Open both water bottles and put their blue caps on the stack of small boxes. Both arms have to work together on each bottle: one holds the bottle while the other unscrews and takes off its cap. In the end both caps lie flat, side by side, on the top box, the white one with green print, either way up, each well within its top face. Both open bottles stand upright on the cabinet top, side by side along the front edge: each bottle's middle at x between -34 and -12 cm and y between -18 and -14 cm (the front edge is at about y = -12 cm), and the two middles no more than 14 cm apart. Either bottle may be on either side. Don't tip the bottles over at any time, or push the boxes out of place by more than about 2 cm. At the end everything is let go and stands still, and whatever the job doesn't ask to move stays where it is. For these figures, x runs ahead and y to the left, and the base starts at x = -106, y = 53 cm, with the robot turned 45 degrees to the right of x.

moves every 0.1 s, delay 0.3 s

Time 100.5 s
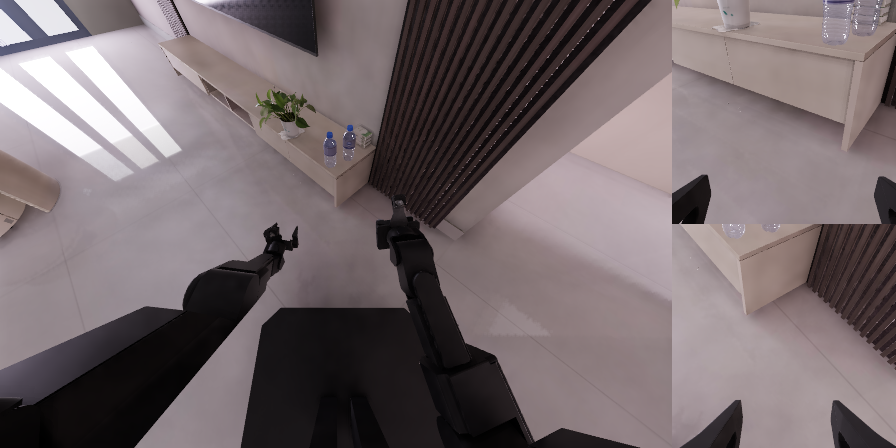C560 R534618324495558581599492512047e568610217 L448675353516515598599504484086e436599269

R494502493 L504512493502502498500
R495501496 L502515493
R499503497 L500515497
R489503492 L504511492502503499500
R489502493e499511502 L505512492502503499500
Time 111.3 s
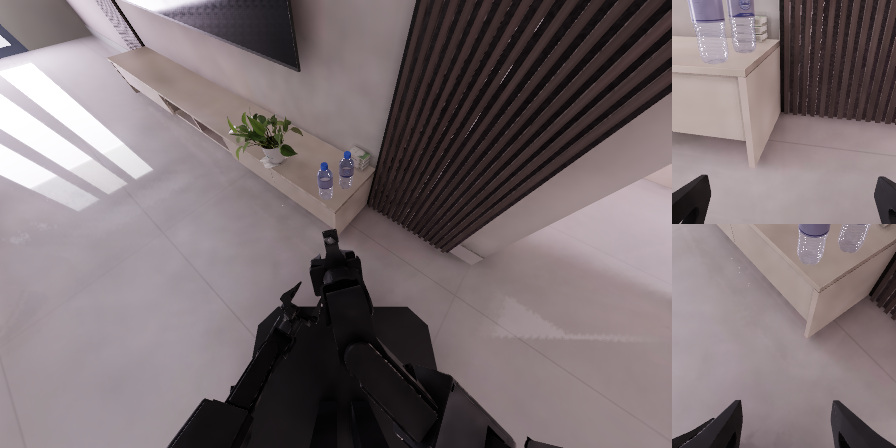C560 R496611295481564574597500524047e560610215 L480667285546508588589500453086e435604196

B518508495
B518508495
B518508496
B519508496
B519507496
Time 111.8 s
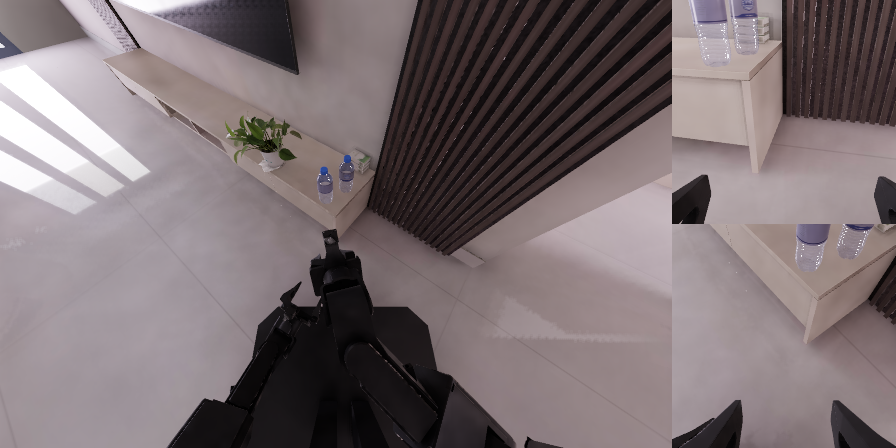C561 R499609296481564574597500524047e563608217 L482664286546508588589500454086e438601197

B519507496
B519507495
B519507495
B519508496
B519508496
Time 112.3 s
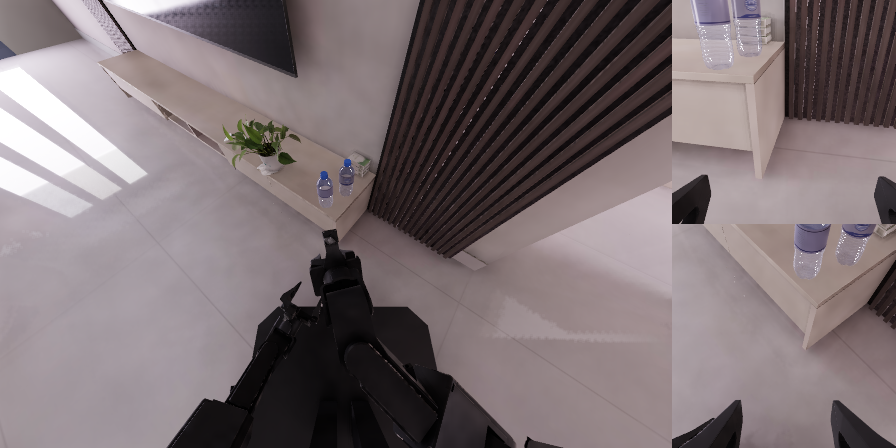C560 R497609295482564575597500523047e560608215 L481664286547508588588500453086e435602197

B518508496
B518508496
B518507496
B518507496
B519507495
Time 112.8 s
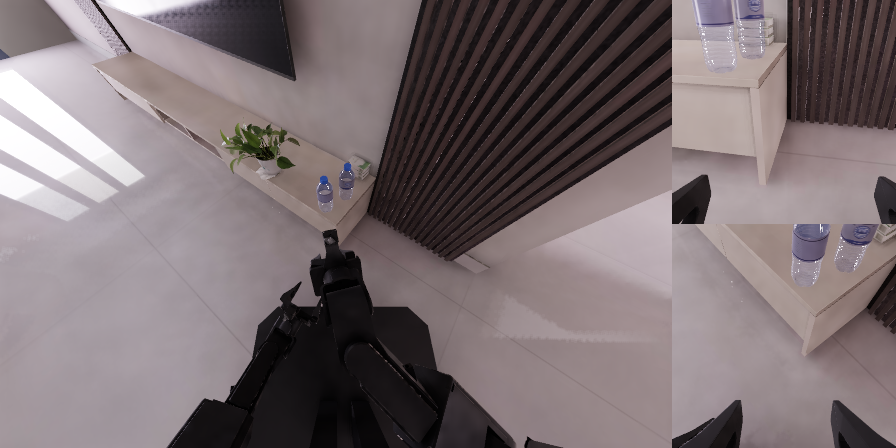C560 R494611293482564575597500523047e558611213 L478667284547508588588500453086e432604195

B519507495
B519508496
B519508496
B519508496
B519508496
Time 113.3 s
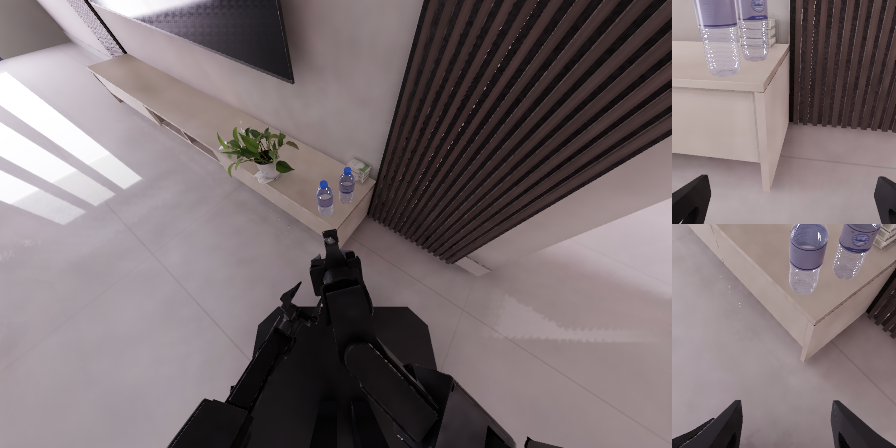C561 R496613294482564574597500524047e560613215 L479669285547508588588500453086e435606196

B519507495
B518507495
B518507496
B518508496
B518508496
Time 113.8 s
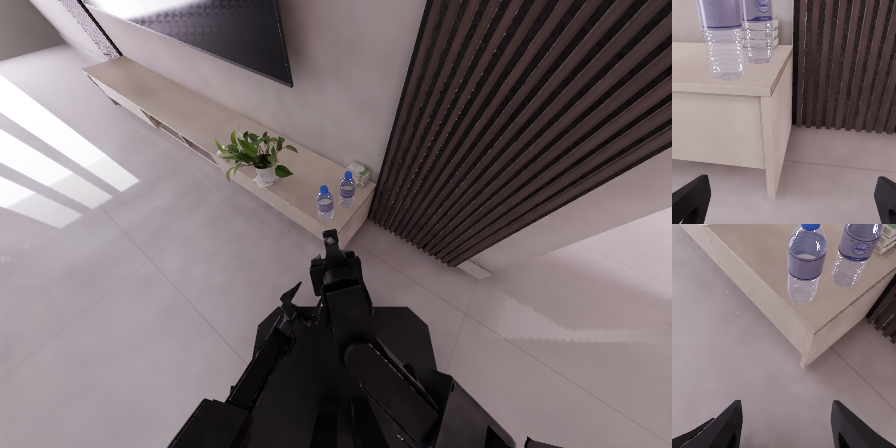C560 R498610292483564575597500522047e560610212 L481666283548508587588500452086e435603194

B519508496
B519508495
B519507496
B519507495
B519507495
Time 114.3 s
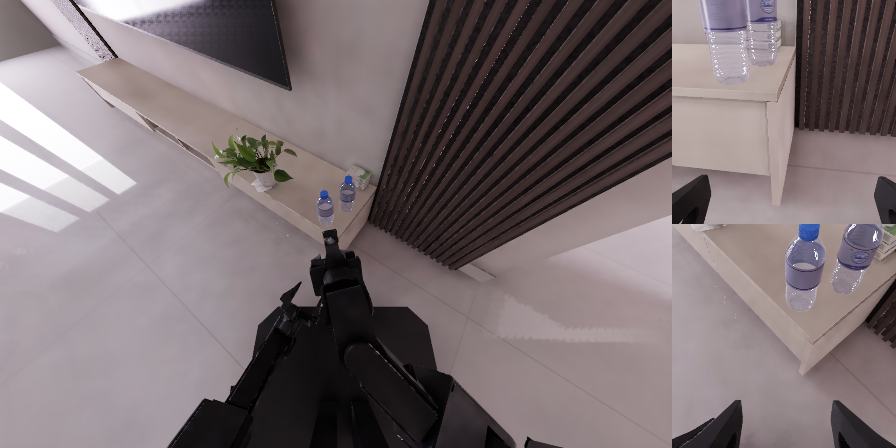C560 R495613294481564574597500525047e560612215 L479668284546508589589500454086e435605195

B519507496
B518508496
B518508496
B518508496
B518508496
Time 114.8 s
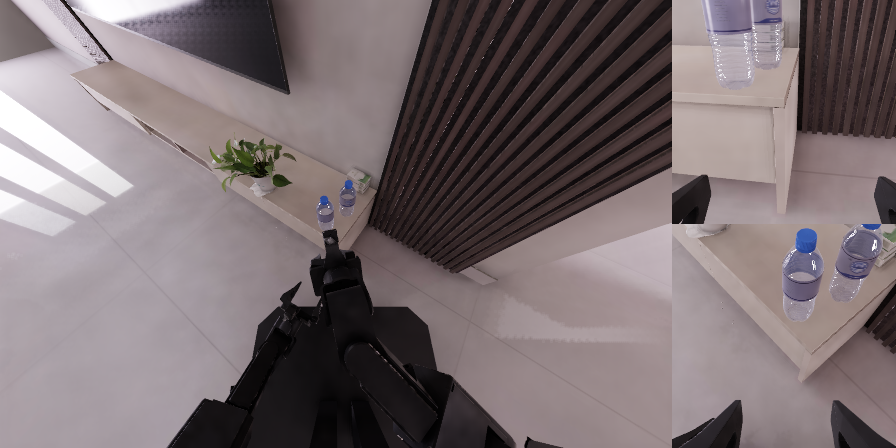C560 R497610296482564575597500523047e560610217 L481666287547508588588500453086e435603198

B519507495
B519507495
B519507496
B519507496
B519508496
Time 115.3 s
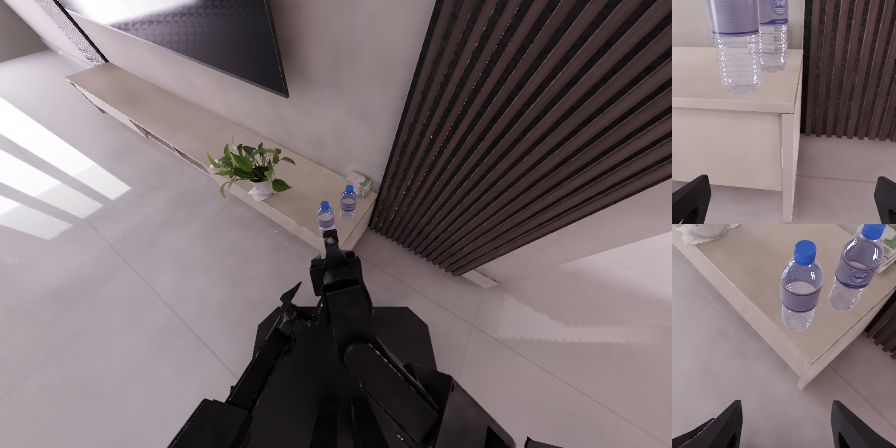C561 R497613292482564575597500523047e560612212 L481668283548508588588500452086e435605195

B518508496
B518508495
B518508495
B519507496
B519507496
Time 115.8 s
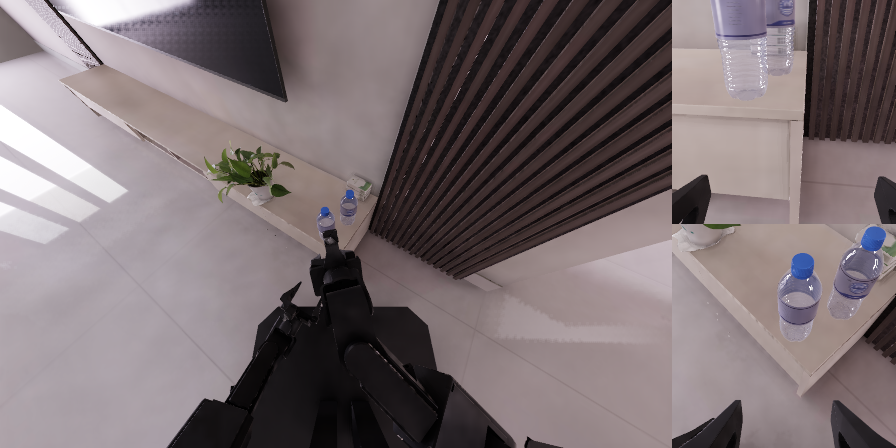C560 R495610293482564575597500523047e558609213 L479665283547508588588500452086e433603195

B519507496
B519508496
B518508496
B518508495
B518508496
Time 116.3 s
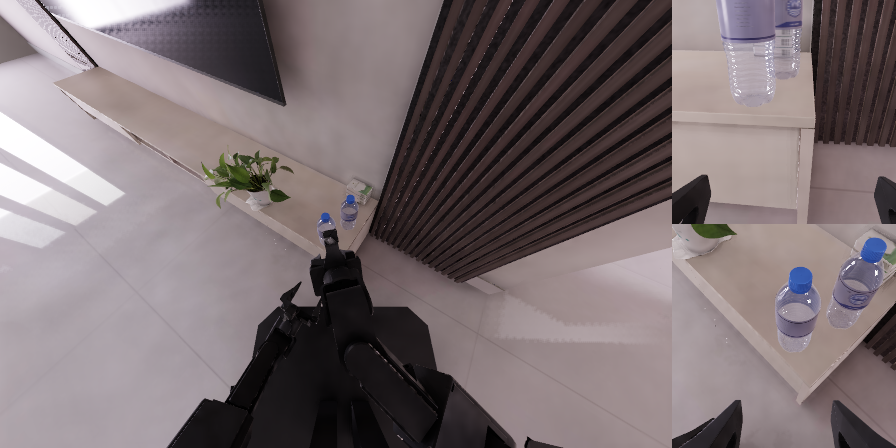C560 R497611292482564574597500524047e561610213 L481666283547508588588500453086e436603194

B519507495
B519507496
B519507496
B519507496
B518508496
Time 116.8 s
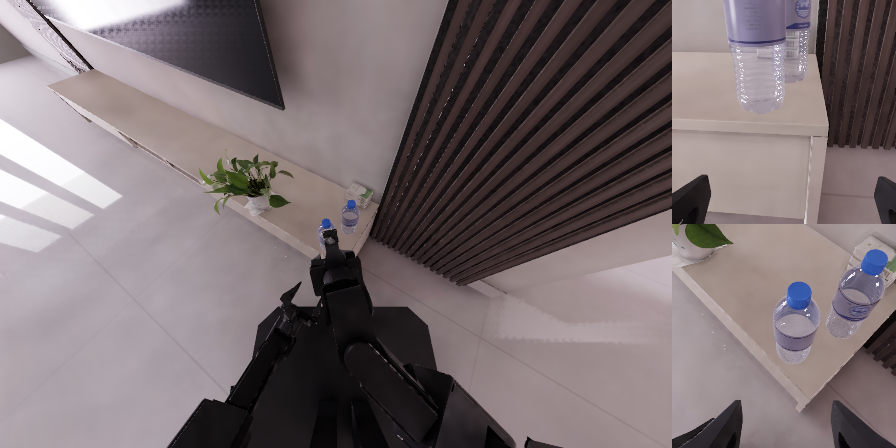C561 R495611292482564575597500523047e558611212 L479667283548508588588500452086e433604195

B518508495
B518508495
B519508496
B519507496
B519507496
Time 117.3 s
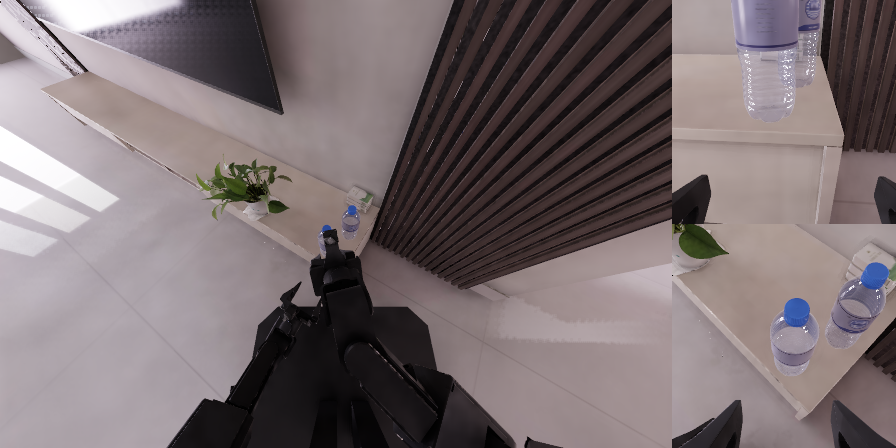C560 R496611291482564575597500523047e560611211 L480667281547508588588500453086e434604193

B519507496
B518508495
B518508495
B514506497
B509504498
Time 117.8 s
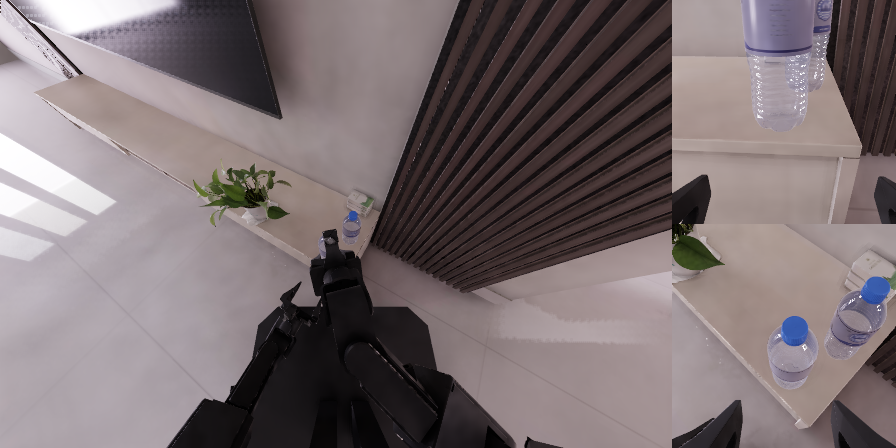C560 R494611293482564574597500524047e558611213 L478667283547508588588500453086e433604194

B505503499
hold
hold
hold
hold
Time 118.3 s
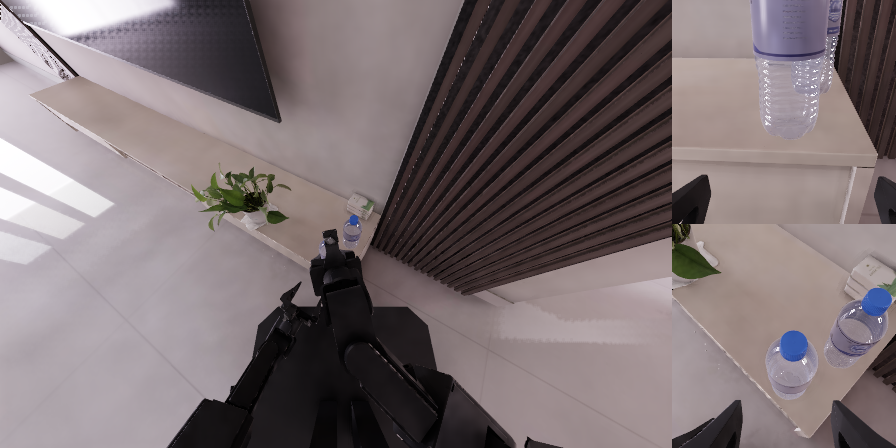C560 R495612292482564575597500524047e559611212 L479667282547508588588500453086e434604194

R499505504 L505500510
R499509508 L510500519
R500514513 L515498530500501499500
R501515517 L521497537
R503514517e506502518 L520498531
R503515516e506502519 L519501528
R501514516 L518503526
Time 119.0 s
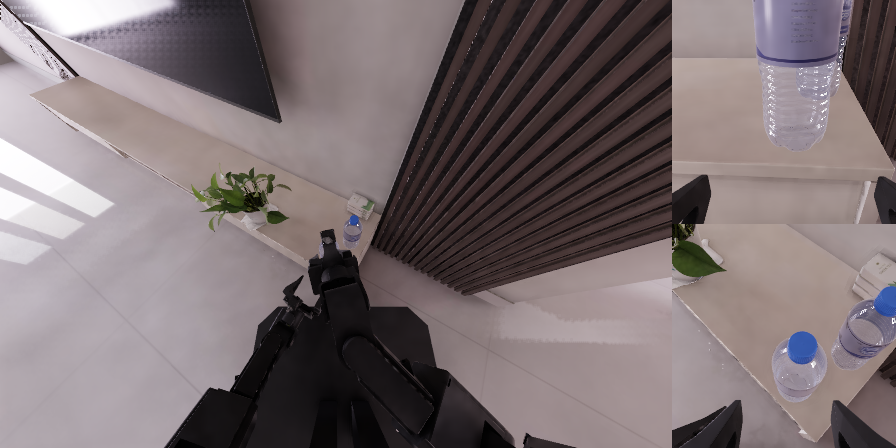C560 R494615294480564574597501525047e559611214 L482666291547509588588501453086e436606199

R500514513 L518502526
R501510508 L513500518
R502507509 L511502513
R502506510 L510504511
R502507511e504501513 L512503513
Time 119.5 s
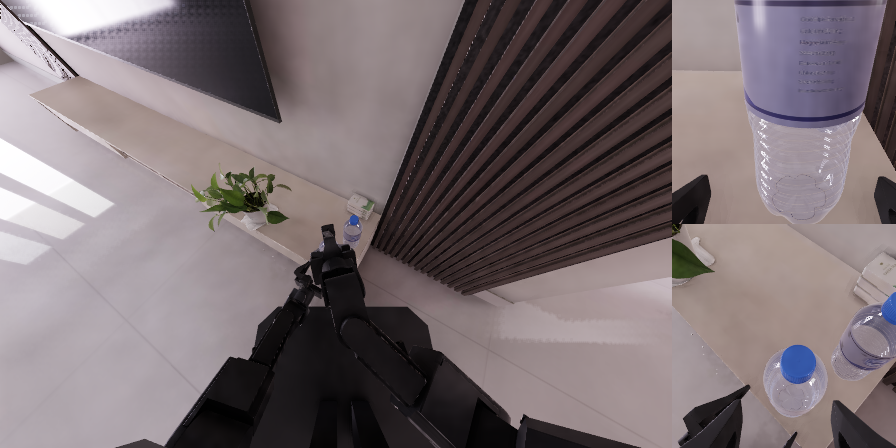C560 R494621299481565574597501525047e561611220 L489665304547508588588500453086e440609209

R502506509e504501513 L512500513
R502505508 L510501510
R499505504 L508502507
R499505504 L508502507
R499504505 L508501508
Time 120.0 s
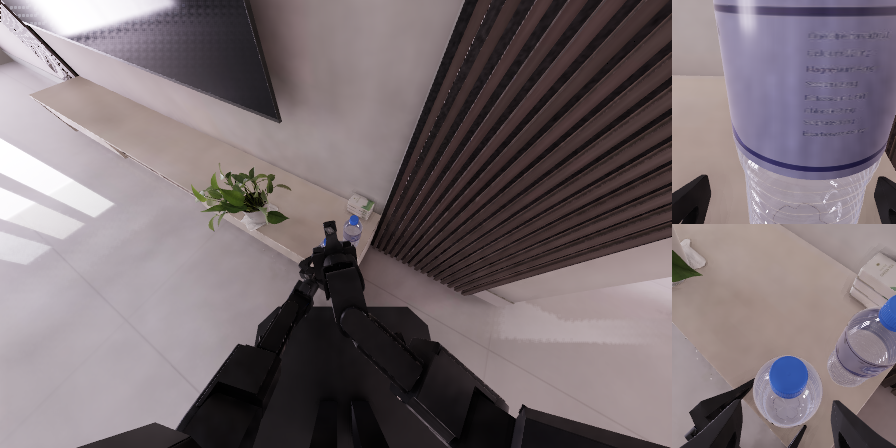C560 R495623303482564574597501523047e561611223 L492666309547508588588500453086e443610214

R499503505 L509501508
R500503504 L508501506
R500501504 L506502503
R500501504e503500507 L505502501e498501505
R500500504e503500507 L504502500
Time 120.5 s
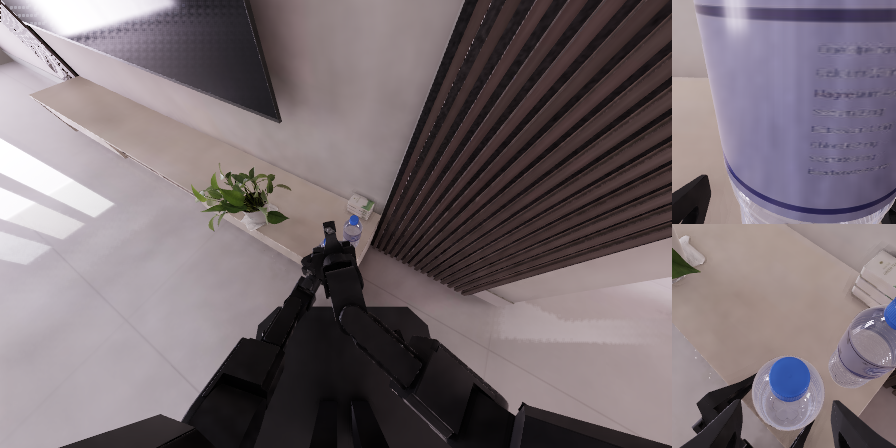C560 R494625303482565574597501524047e562611224 L493666312547508588588500453086e444611217

R500500503 L503501500
L498501502
L499501502
L499501501
L499502500
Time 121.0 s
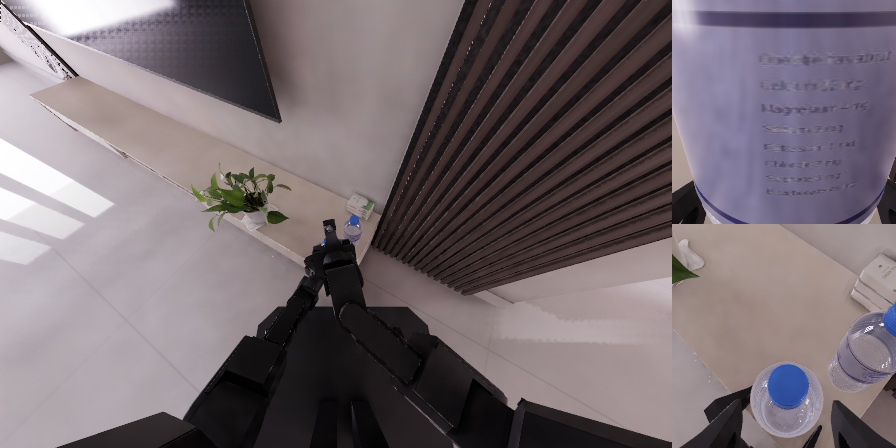C560 R494625305482564575597500523047e562611225 L495666312548508587588500452086e444611218

L498502499
L498502500
hold
hold
hold
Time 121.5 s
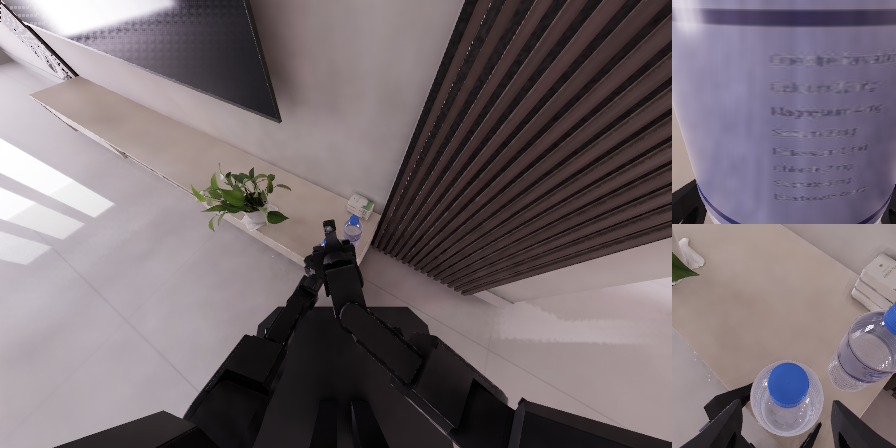C560 R494625304482564574597500524047e562611226 L495666312548509587588500452086e444611218

hold
R499506504 L500500500500500500460
R498511509 L500500500500500500460
R499513511 L500500500500500500460
R499511510499500500500 L500500500500500499460
R499508508 L500500500500500499460
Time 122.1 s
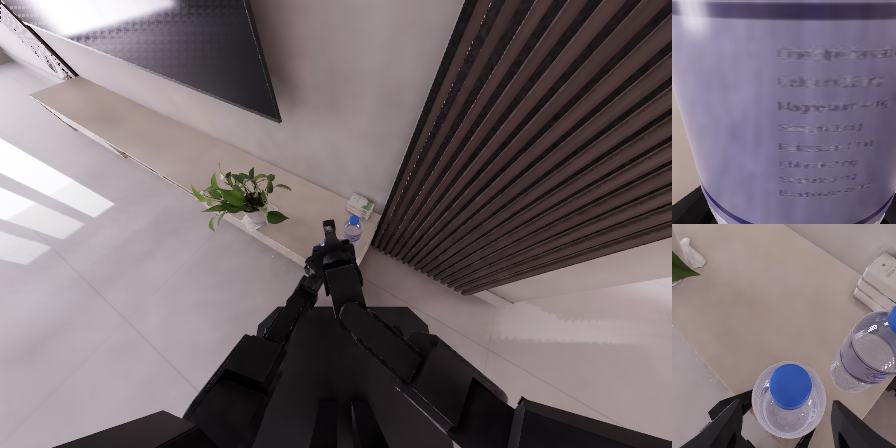C560 R493627306481564574597501524047e562611226 L495666312548509587588500452059e444611218

R501503507 L499501500500500500460
R500503506
R499503507
R500505509e499500509
R500504509e499500510
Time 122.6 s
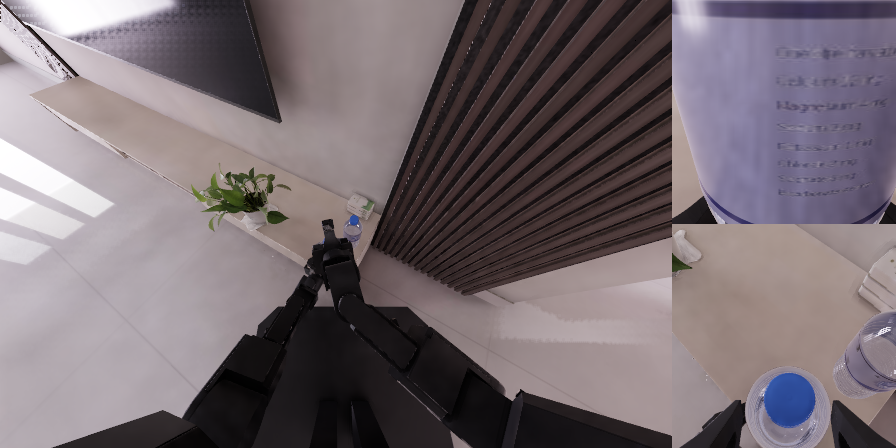C560 R493631308481565573597500525047e562611229 L495666312548509587588499452059e444611218

R499502507
R498503501
R498503499
R498501499
R498500499
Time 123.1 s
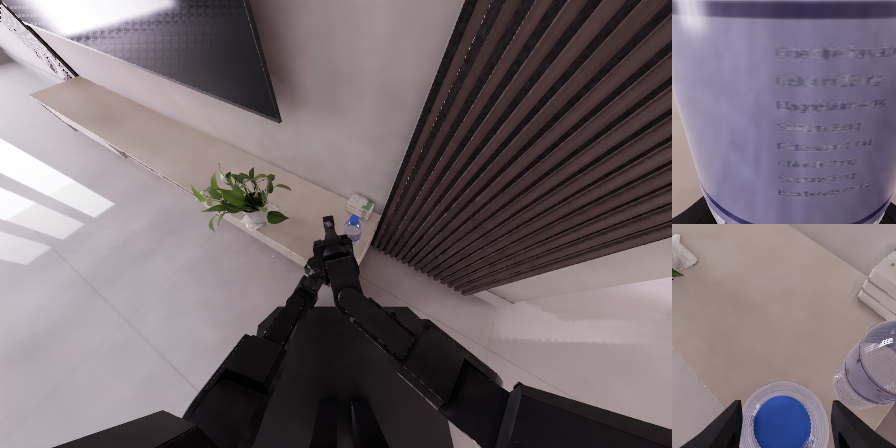C560 R493632311481565574597501524047e562611232 L495666312548509587588499452059e444611218

R498500499
R498500499
R498500499
R498500499
hold
R498501499500500500460
R497501499500500500460
R497500499500500500467
R498500500500501500473
R498500500500496500473
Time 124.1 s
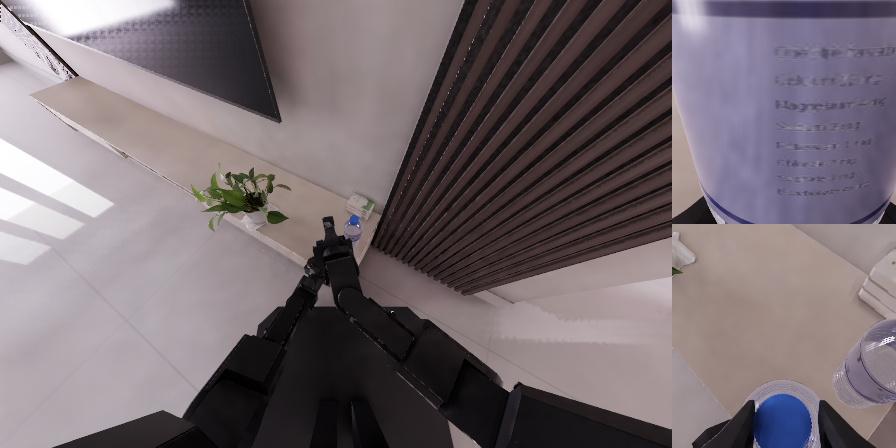C560 R493633311481565574597500525028e563611232 L495666312548509587588499452059e444611218

R497500500500491500473
R499500500500485500490
R502501499500482500490 L504500500
R501499500501480499490 L503500500
R501499500501480499490 L503500500
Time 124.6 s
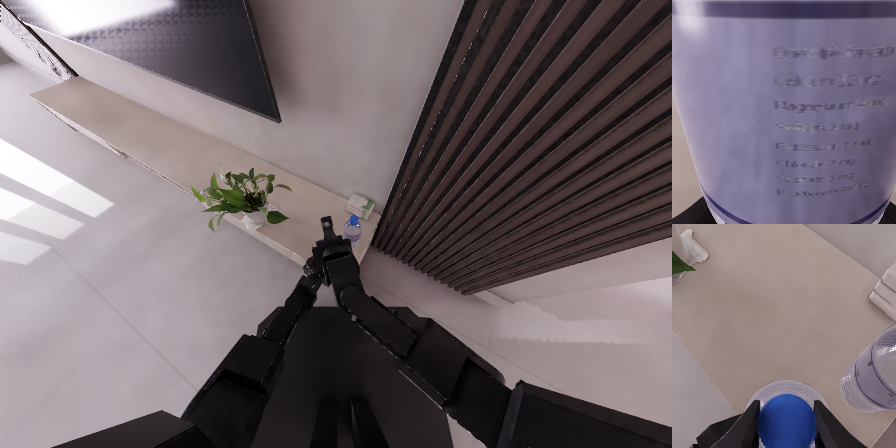C560 R492633311473565571594502535028e567610234 L494666312548509587588500452059e443611218

R501499500501480499490 L502501500
R501499499501481499490
R502500499501481499490
R502501499501480499490
R502501500501480499490
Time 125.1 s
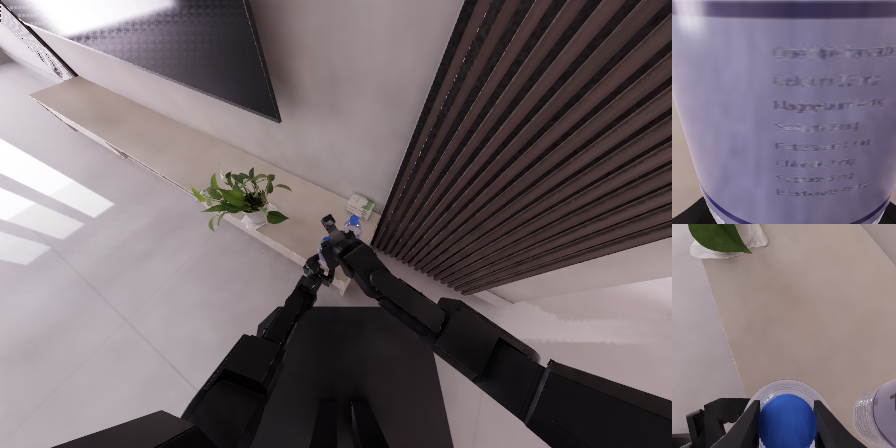C560 R491633311449565557576502565028e581605244 L494666312548509587588500452059e443611218

R502501500501480499490
R502501500501481499490
R502501500501481499490
R502501500501481499490 Le496500503
R502501501501481499490 Le496500503
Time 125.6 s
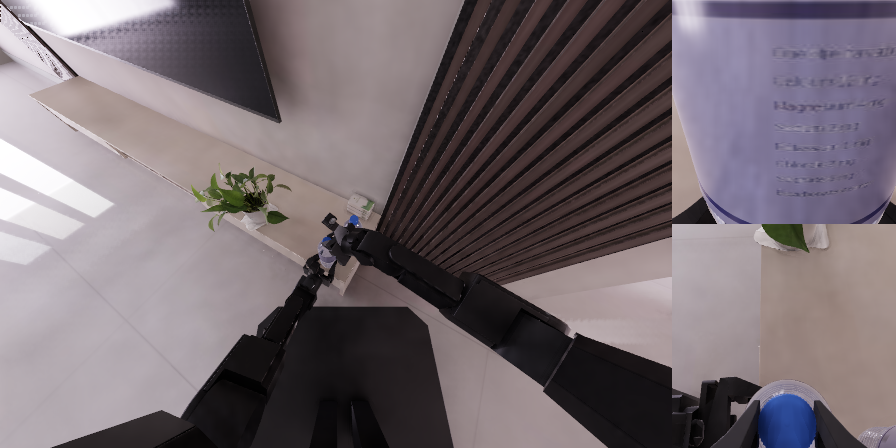C560 R491632310432564536548502588028e591597256 L494666312548509587588500452059e443611218

R502501500501481499490
R501501501500481499490
R501501501500481499490
R501501501501481499490
R502501502500481498490
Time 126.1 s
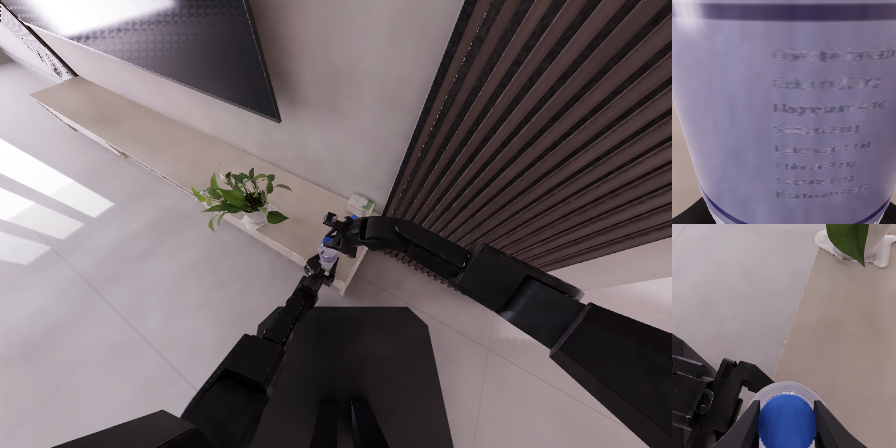C560 R491632309424564510514501599028e594588269 L495666312547508588588499453059e443611219

R500501502500481498490
R497491503500490499490e491492515 L497500501
R497484503 L497500501
R499471501501504502490 L498500500
R502461501502508502490
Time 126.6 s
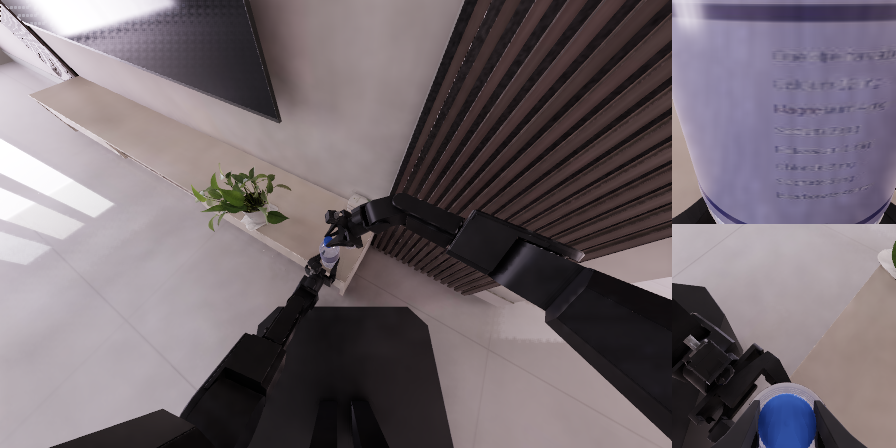C560 R492631309426566486483501598028e593579281 L496666312549509587587499451059e443611219

R504471499502505502490
R508489497501509502490
R509498499500516501490
R514498495500517501490 L498498500
R513495497501517501490 L498494499
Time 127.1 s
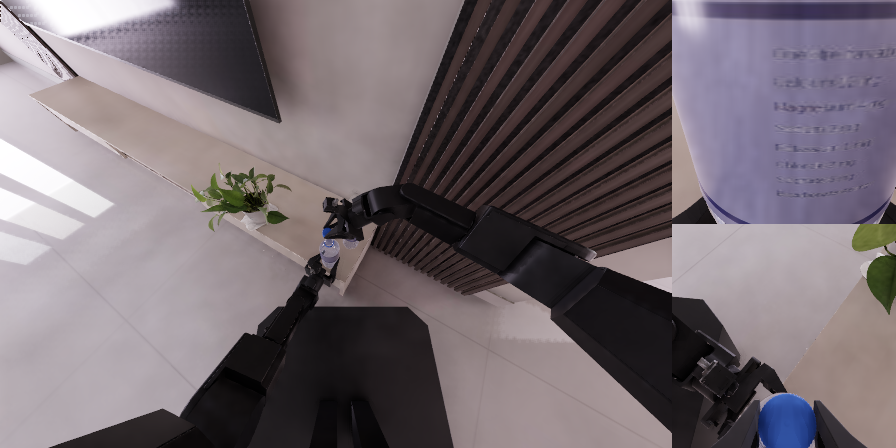C560 R491619311424565497495500600028e596579278 L496666312549509587587499451059e442611219

R512492499501518502490 L494490502
R512493498501518502490 L491487505
R512495497501518501490 L488487510
R512495497501518501490 L488488511503500499490
R512493498501517501490 L487489514503500499490
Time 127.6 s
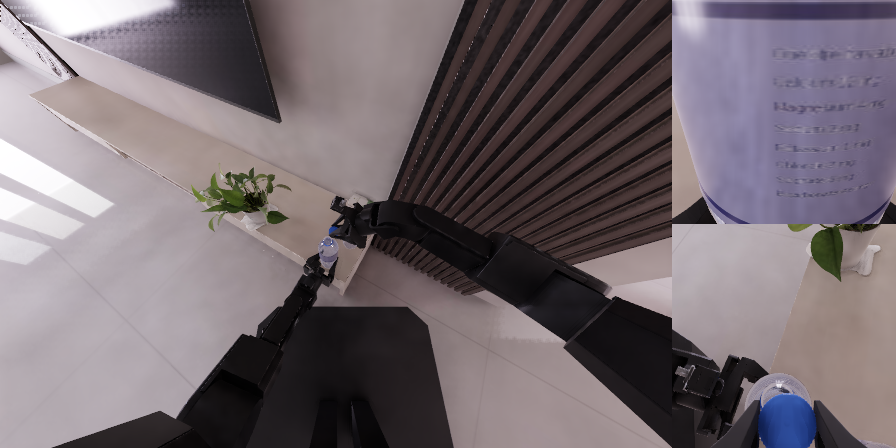C560 R497619311427565521529501596028e601586266 L493666312548512587587499451059e441610218

R511494498501517501490 L487489517504499499490
R510493499502518501490e493518470 L486489519504499499490
R508493498501518502490e489520470 L487490517503500499490
R503491496500518504490 L487491516503500499490
R505491499501518503490 L486492516503499499490
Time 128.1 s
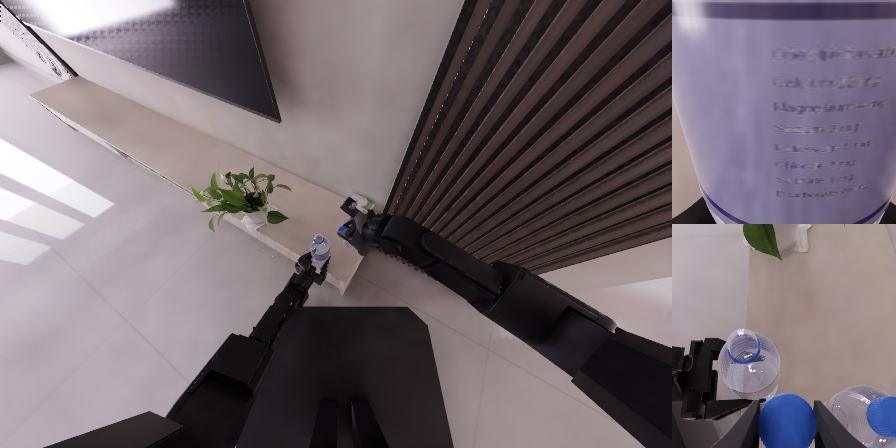C560 R505619312441567545559498580028e601593253 L486665315548512587588499452059e436610219

R506491499501518503490 L487492517503499499490
R506493499500518502490 L487492517503500499490
R506493498500518503490 L487492517503500499490
R506493500501518503490 L486492517
R504495498501510502490 L492492513
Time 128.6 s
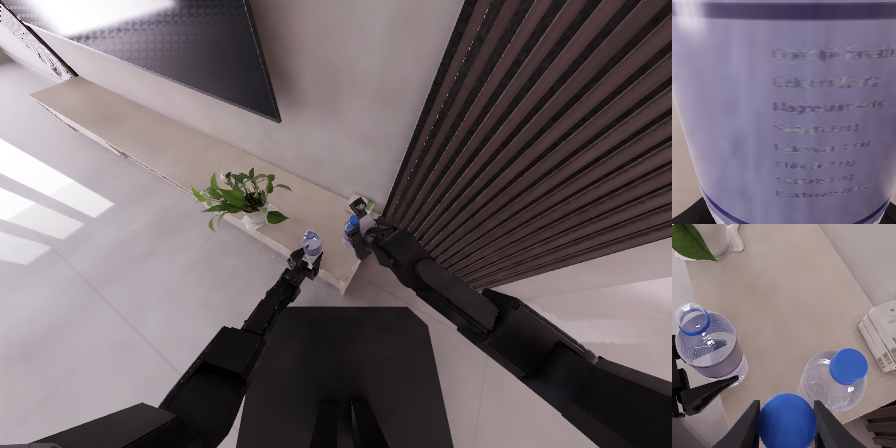C560 R510618312457566561581499559028e595600242 L480665318548512587587499452059e433609222

R502496499500509502490 L494493512503500499490
R508496501500512501490 L495494512503500499490
R503496499500511502490 L492494513
R502498499500507502490 L494493512
R504498501500507502490 L497496509
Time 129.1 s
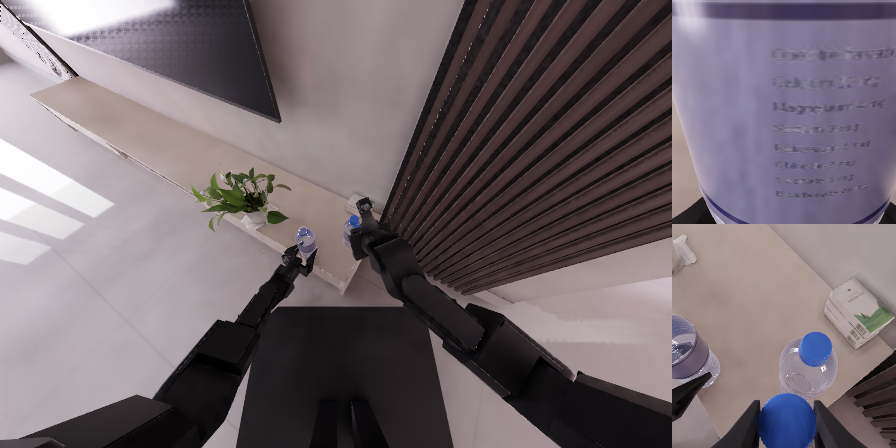C560 R513616313474565571594499535028e587605236 L474666321548512587587499451059e430608225

R507498501500510501490 L500499508
R505499500500510501490 L500501508
R504500499500510501490 L501504507
R505501500500507500490 L503503504
R501503500 L504502503
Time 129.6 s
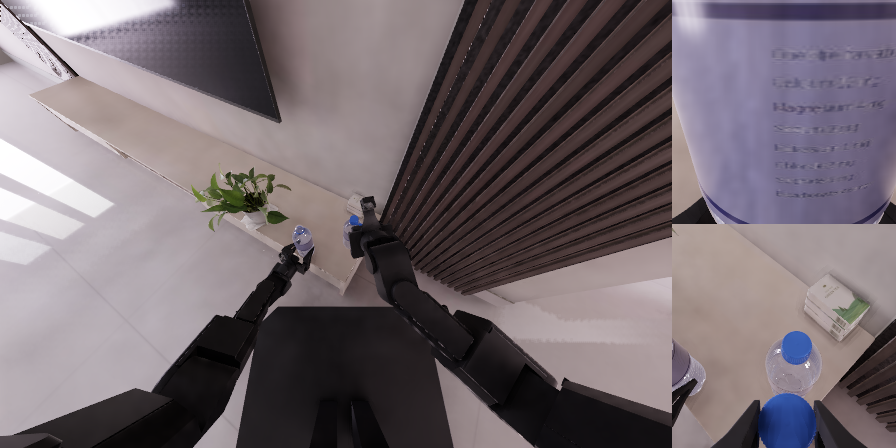C560 R515615312483564575597500522028e581607233 L471666324548510587588500452059e429608228

R502503500 L505502500
R502502500 L505502500
R502502500 L505502500
R502502500 L505502500
R502502500 L503502500
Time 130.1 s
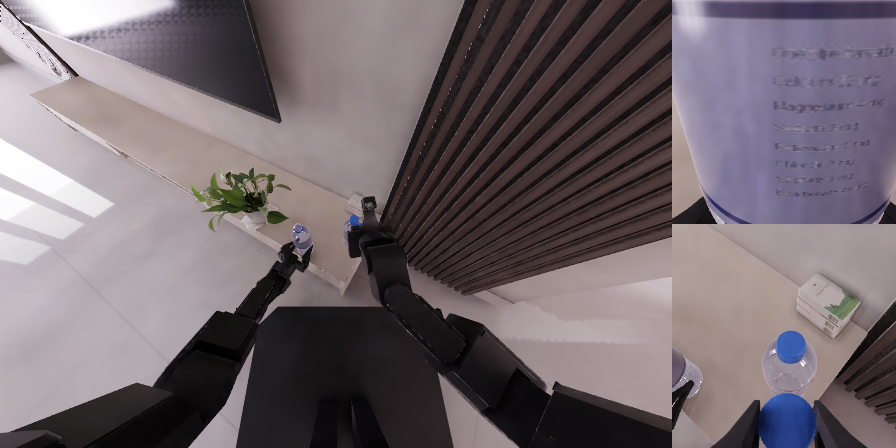C560 R515615312487564576598500517028e578608232 L471666325548509587588500452059e429608230

R501502500 L503502500
L503502500
L503502500
L503501500
L503501499
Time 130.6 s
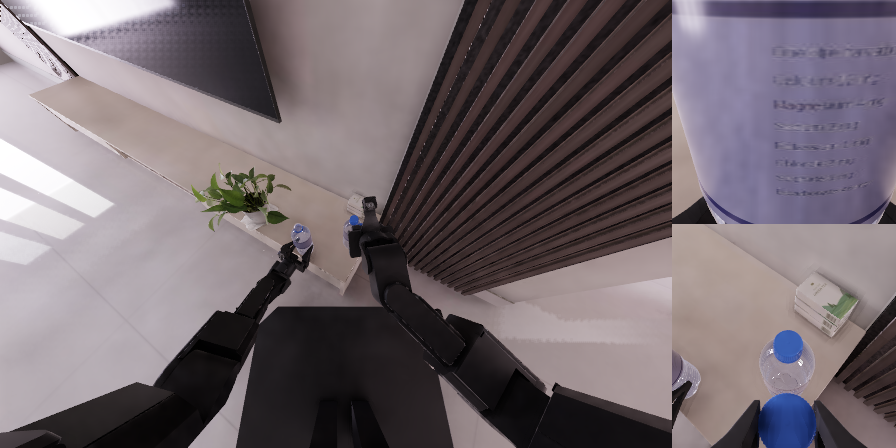C560 R516615312487564576599500516028e578608231 L471666325548508587588500452059e429608230

L503501499
L502501499
L502501499
L502501499
L502501499
L502501499
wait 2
L500501499500500500529
L500501499500500500529
L500501499500500499525
L497500500500500499506
L490500490
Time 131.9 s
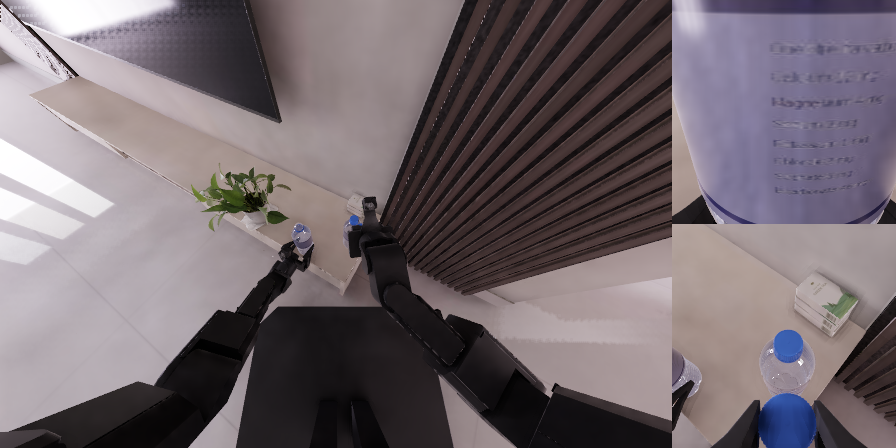C560 R516615312488564576599500516028e577608231 L472666325548509587588500452081e430608230

L484501479
L481501467
L478503462
L480500464
L497497471
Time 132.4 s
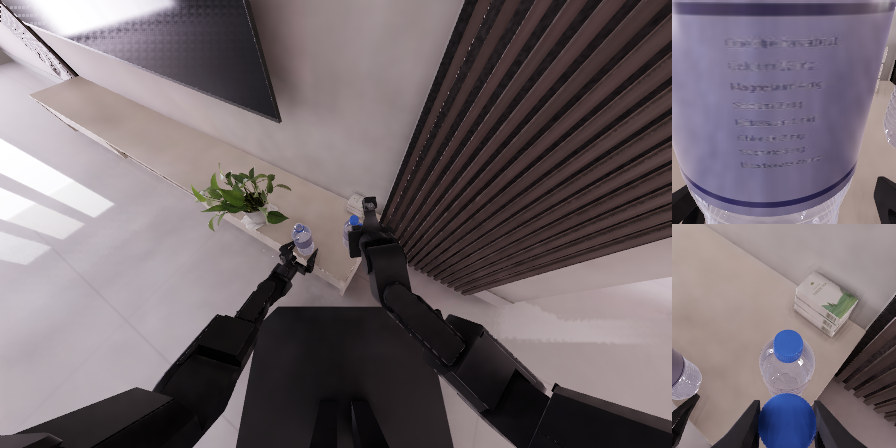C560 R516615312488564576599500516028e577608231 L472666321549509587587499451086e429608226

L511495476
L521495478
L531496479
L536497479
L536497480
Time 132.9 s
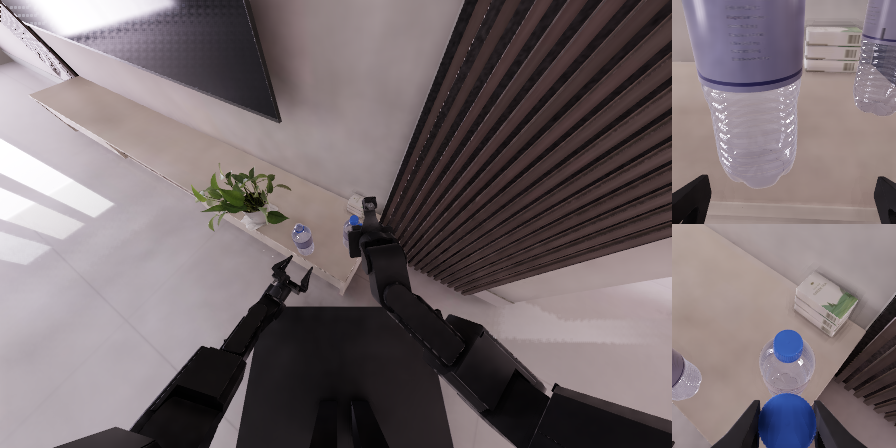C560 R516615312488564576599500516028e577608231 L470667304548509587588500452086e428607212

L535498483
L535499486
L535498488
L531498504
L526499519
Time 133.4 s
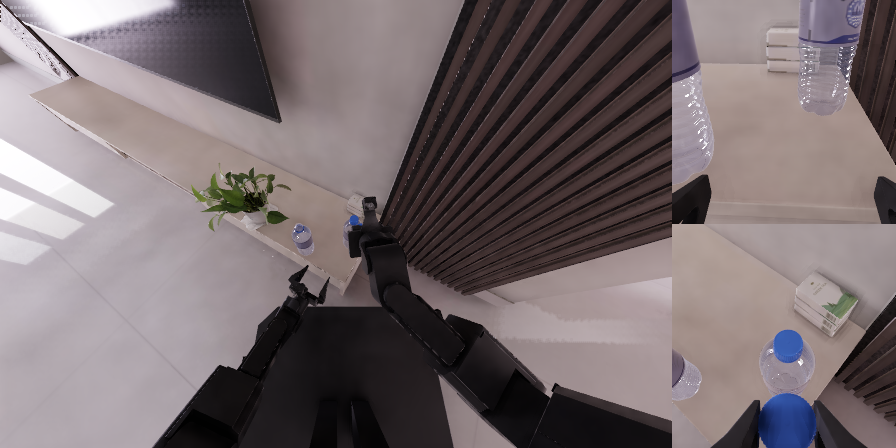C560 R516615312488564576599500516028e577608231 L487667295548509587588500452086e436608206

L521499527
L512499523
L509502516
L507506513
L508506512
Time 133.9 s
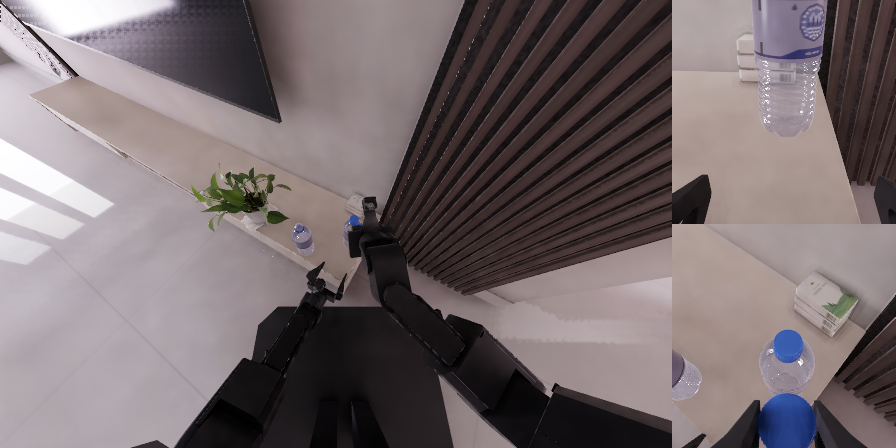C560 R516615312488564576599500516028e577608231 L500665302548507587588499452086e444610209

L507500516
L505500513
L504503509
L504504507
L504503508e498501513
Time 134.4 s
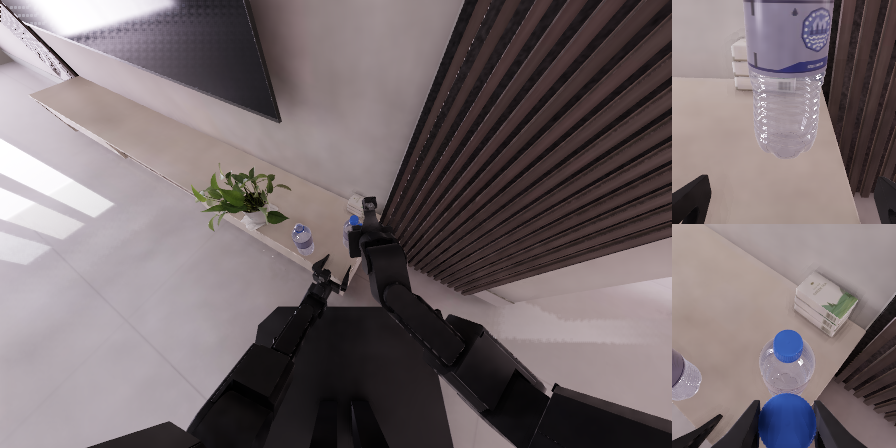C560 R516615312488564576599500516028e577608231 L503665307548508587588499452086e447611216

L504501508e497501513
L502501508
L496503506
L495504503
L495504502
